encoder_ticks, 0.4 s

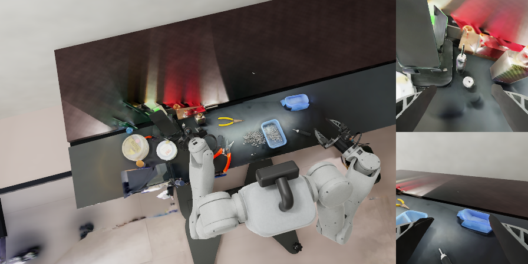R joints -131 -80 148 -107 25 4 69, 255 -413 162, 90 34 -26, 35 -94 -2, 82. L joints 103 -78 -82 -126 -66 58 66, 394 214 77, 57 10 -81, 28 -96 7, 82. Camera 47 249 1413, 25 -6 -97, -25 -97 0
552,1135,3727,825,2327,2093,2830,82,3221,1156,1110,619,1295,2704,2802,82

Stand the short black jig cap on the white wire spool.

552,1135,3727,825,2327,2093,2830,82,3206,1156,1156,615,1255,2723,2893,82
